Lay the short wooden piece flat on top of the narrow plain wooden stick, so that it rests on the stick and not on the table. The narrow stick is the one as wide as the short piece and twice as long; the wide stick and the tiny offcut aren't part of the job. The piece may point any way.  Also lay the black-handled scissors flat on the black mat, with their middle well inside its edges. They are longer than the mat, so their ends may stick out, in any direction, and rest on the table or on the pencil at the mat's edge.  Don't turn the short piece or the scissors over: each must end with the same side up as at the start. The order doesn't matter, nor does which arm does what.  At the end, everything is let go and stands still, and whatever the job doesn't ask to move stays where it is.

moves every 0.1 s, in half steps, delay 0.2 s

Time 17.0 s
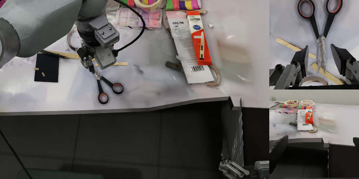C564 R559707324495528596600499505101e564681160 L472734379500600499417500444035e433615312

L498516500500508500500e490522499
L504516496498506498500
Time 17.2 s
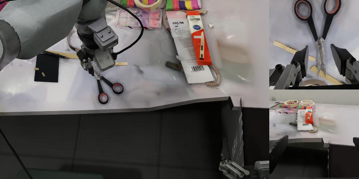C564 R559707324495528596600499505101e564681160 L472736378500600500416499446035e432616312

L502508500
hold
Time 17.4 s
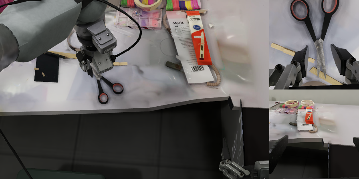C564 R559707324495528596600499505101e564681160 L472738378500600499414499448035e431618311

hold
hold
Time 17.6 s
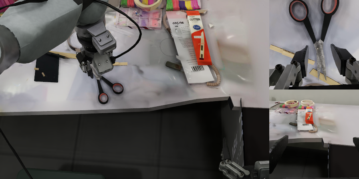C564 R559707324495528596600499505101e564681160 L472738378500600499414499449035e431619312

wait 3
L500506500
L500514500
L500520498
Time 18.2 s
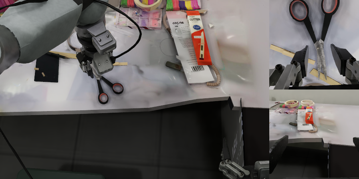C564 R559707324495528596600499505101e564681160 L472738378500600499414500449035e432619312

L498522498
L498518500
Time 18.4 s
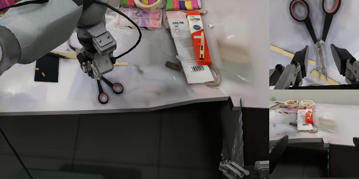C564 R559707324495528596600499505101e564681160 L472740378500600499414500449035e432619312

L498516500e494522498
L498510500500500500465e492518499
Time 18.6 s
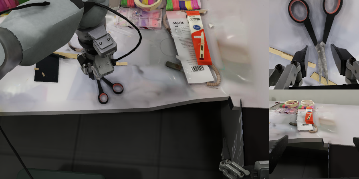C564 R559707324495528596600499505101e564681160 L472741378500600499414500449035e432621312

L500504498500498498465
L496502498500500500475
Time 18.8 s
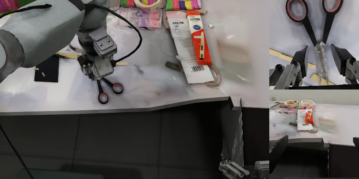C564 R559707324495528596600499505101e564681160 L472743378500600500414500450030e432622311

L498502498500500500486
L498502498500500500486
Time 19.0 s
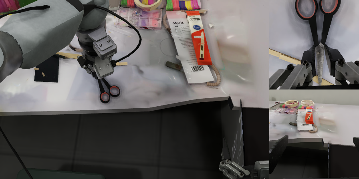C564 R559707324495528596600499505101e564681160 L472743378500600500414500449015e431623311

L498502498500500500486
L498490498
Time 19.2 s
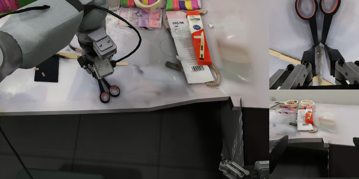C564 R559707324495528596600499505101e564681160 L472743378500600500414500449015e431623311

L498480498
L500458502
L502442504
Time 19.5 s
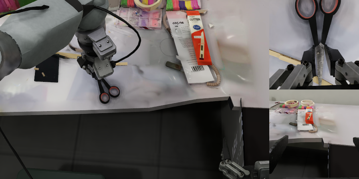C564 R559707324495528596600499505101e564681160 L472742378500600500414500450015e431622311

L504458504
L504482502e490502499
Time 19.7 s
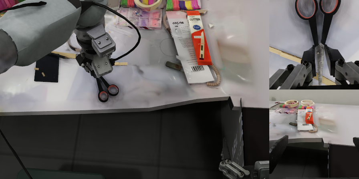C564 R559707324495528596600499505101e564681160 L471738377500600499414499450015e429620311

Le494510498
L504500498
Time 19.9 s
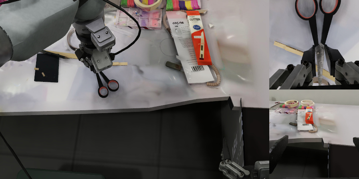C564 R559707324495528596600499505101e564681160 L471734378500600500414500449015e429617311

hold
hold
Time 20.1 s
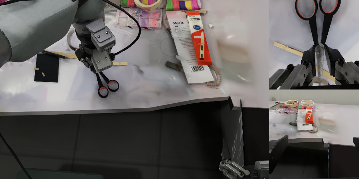C564 R559707324495528596600499505101e564681160 L472734378500600500414500450015e428618311

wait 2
L476490506500486500490
L453480511500474500490
L431478519500466502490
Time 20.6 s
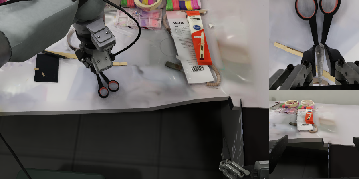C564 R559707324495528596600499505101e564681160 L471734378500600500415500448015e427618311

L429484521500464500490
L457492513500478500490
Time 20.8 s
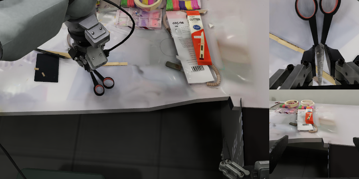C564 R559707324495528596600499505101e564681160 L466733379500600499421500439015e424618310

L451496515500476500490
L445498514500468500490
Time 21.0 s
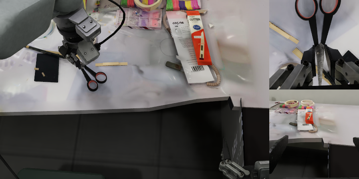C564 R559707324495528596600499505101e564681160 L461731380500600499426500432015e421617309

L419502519502460502490
L421504519500460500490
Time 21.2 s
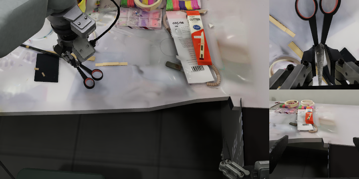C564 R559707324495528596600499505101e564681160 L456731381500600499434500425015e419618309

L457504511500478500490
L453510513500476500490
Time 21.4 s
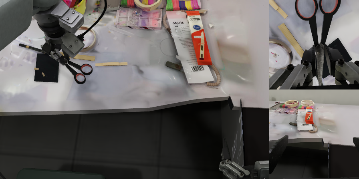C564 R559707324495528596600499505101e564681160 L448731383500600500445500416015e416618308

L445518514500470500490
L451516511500478502490
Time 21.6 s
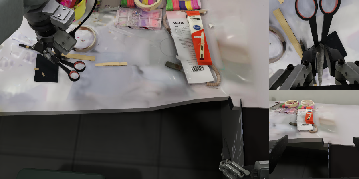C564 R559707324495528596600499505101e564681160 L443732384500600500452500412015e415619307

L468524506500486502490
L482536505500488500490
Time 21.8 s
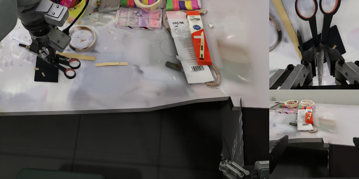C564 R559707324495528596600499505101e564681160 L438733385500600500461500408015e414621307

L486538503500492500490
L492528503
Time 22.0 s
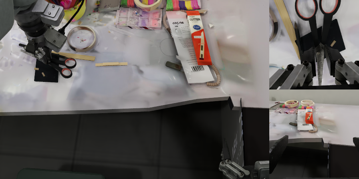C564 R559707324495528596600499505101e564681160 L436736386500600500465500406015e414623307

L502516504
L500512502
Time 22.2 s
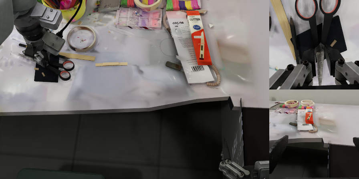C564 R559707324495528596600499505101e564681160 L434739386500600499467499405015e415626307

L500504504500500500516
L500500502500500500516
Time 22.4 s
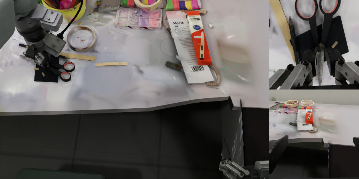C564 R559707324495528596600499505101e564681160 L434741386500600499467499405015e416627307

L502498502500500500514
L502498500500500500505
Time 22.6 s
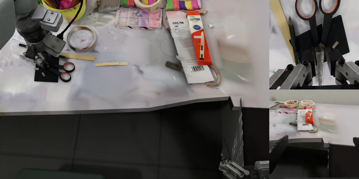C564 R559707324495528596600499505101e564681160 L434741386500600499467499405020e416627307

L502480502
L502464502
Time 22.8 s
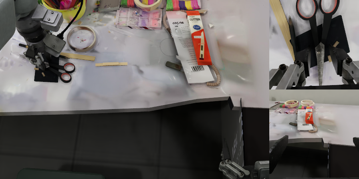C564 R559707324495528596600499505101e564681160 L434741386500600499467499405029e416627307

L500428504
L500404500
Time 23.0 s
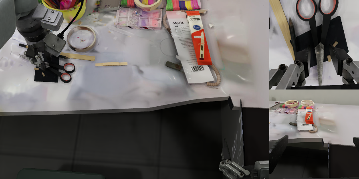C564 R559707324495528596600499505101e564681160 L434739386500600499467499406029e416626307

L502432504
L504474504
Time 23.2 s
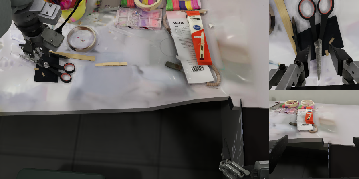C564 R559707324495528596600499505101e564681160 L434732386500600499468499405029e414622307

L502502496
L500502496
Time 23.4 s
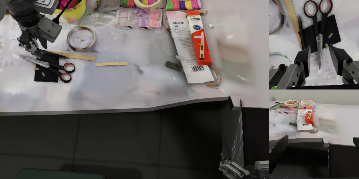C564 R559707324495528596600499505101e564681160 L434726387500600500468500405029e412618306

L500502496
hold
hold
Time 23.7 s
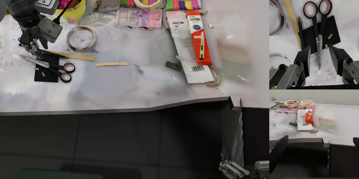C564 R559707324495528596600499505101e564681160 L435726387500600500467500405029e412617306

hold
hold
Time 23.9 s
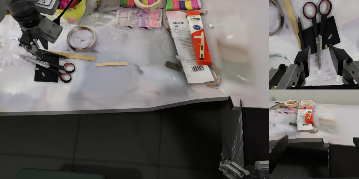C564 R559707324495528596600499505101e564681160 L435726386500600500467500406029e412617306

hold
hold
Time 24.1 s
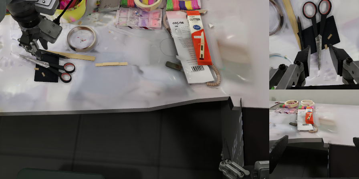C564 R559707324495528596600499505101e564681160 L435726386500600499467500405029e412617306

hold
hold
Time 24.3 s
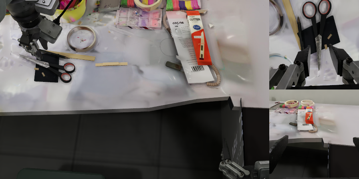C564 R559707324495528596600499505101e564681160 L434726386500600499467499405029e412617306

hold
hold
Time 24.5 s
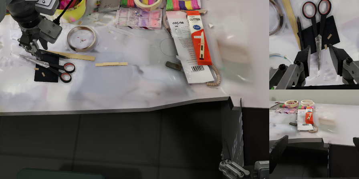C564 R559707324495528596600499505101e564681160 L434726386500600499467499405029e412617306

hold
hold
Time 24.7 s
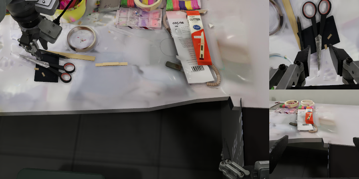C564 R559707324495528596600499505101e564681160 L434726386500600499467499405029e412617306

hold
hold
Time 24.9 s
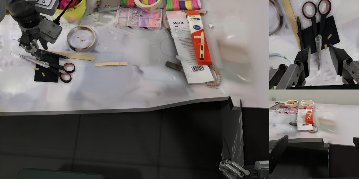C564 R559707324495528596600499505101e564681160 L434726386500600499467499405029e412617306

done
